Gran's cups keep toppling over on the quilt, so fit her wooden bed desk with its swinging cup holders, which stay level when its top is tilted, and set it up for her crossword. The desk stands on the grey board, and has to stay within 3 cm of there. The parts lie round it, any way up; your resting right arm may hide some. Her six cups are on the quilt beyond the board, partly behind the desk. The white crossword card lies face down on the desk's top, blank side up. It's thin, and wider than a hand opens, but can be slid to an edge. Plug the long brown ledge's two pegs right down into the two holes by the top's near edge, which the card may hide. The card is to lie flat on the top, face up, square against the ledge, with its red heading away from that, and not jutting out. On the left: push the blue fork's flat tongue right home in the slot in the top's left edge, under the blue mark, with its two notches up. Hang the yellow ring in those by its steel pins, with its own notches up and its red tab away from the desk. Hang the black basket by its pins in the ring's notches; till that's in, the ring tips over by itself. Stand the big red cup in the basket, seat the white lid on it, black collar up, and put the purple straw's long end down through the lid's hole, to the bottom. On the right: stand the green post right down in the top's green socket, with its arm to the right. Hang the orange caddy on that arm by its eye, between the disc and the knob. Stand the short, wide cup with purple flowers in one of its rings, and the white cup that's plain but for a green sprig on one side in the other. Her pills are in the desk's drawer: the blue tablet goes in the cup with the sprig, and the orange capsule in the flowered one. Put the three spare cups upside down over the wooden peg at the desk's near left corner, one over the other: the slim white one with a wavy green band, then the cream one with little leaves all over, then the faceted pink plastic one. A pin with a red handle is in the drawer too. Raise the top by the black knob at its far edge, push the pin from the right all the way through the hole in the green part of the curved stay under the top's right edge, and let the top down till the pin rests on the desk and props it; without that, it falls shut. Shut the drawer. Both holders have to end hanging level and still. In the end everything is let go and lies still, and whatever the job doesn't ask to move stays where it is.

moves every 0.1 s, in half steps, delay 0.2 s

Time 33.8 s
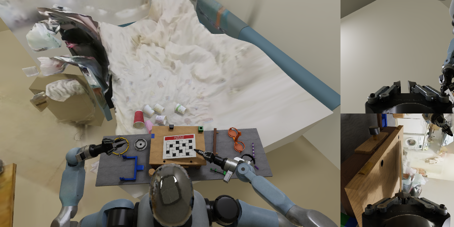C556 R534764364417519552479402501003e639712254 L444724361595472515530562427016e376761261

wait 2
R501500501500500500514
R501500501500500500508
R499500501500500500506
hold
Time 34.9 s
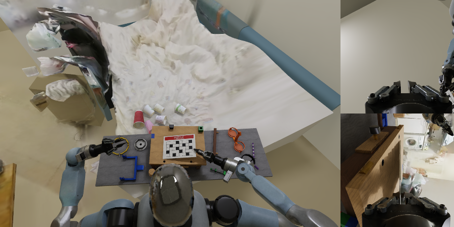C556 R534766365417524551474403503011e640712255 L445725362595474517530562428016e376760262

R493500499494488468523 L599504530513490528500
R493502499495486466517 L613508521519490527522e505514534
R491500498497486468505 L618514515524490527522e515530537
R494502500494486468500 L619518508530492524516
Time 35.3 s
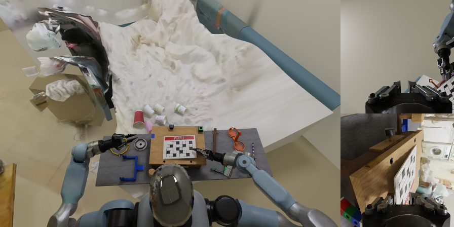C556 R534768365422546542452413505033e640713258 L463727370596491525523573436022e375759266

R493502499494486468500 L619524499534494525500
R496502502495488466500 L616538491538496523500
R496504502495488466500 L612544485542500522500
R501500501496488475500 L597558479551508518500
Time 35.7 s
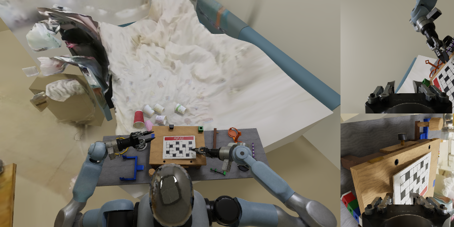C556 R534770364434568532430429505033e642714270 L488735373595504532509592461038e382769273

R511500502498490482500 L581566479556516518500
R526498504499496489500 L525568490546530512500
R530494503 L456566507533534508500
R523494502 L460552518516522509500
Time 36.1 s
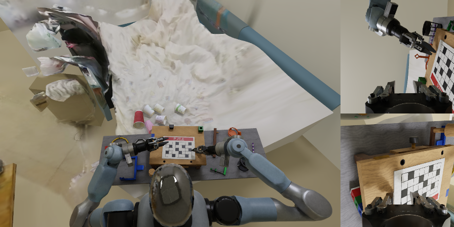C556 R536770364440576526422438502033e642714276 L500746369598503520498600497038e382766281

R524472503 L438546512510522509500e391152598
R527446500 L401546521506524508500e452120623
R541460523503504494500 L391536526505516507500e474174595
R545486537505504488500 L376536534503506508500e484214560
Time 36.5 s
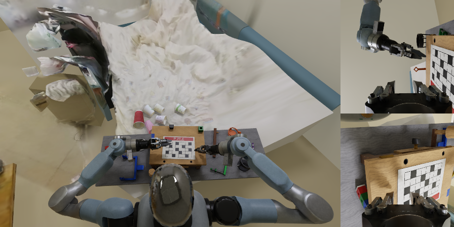C556 R542765364441576526421438503033e642714275 L506748368600503504497600503038e371740295

R555504549502506480508 L363532542502498510500e488254532
R564510560499508475508 L366524544502492510500e493296510
R568518569497510470506 L380516541500490508500e496342496
R572526573495510469500 L406510534502490507500e500388492
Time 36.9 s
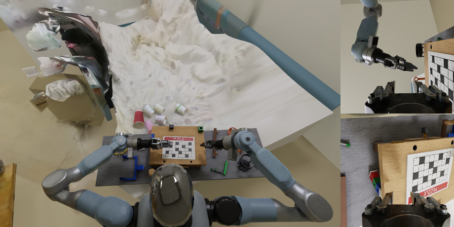C556 R551765372452583528414449505040e642713280 L501751368600504499496600504038e369720304

R568536571494510468500 L443506522500492506500e501434493
R566546573494510468500 L482506508
R558558568493508469500
R556566563493508469500
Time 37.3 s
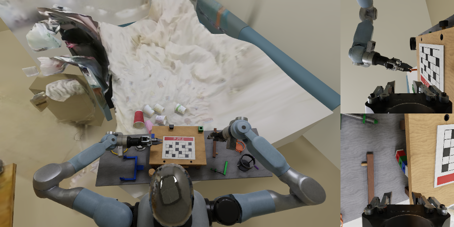C556 R567774389478594528405473513041e639711297 L489753372600507503493600504038e369704304

R548568557495504469500e474480574 Le506480508
R541568553497502470500e473478567 Le509474511
R534556543497502476500
R526546534498500482500
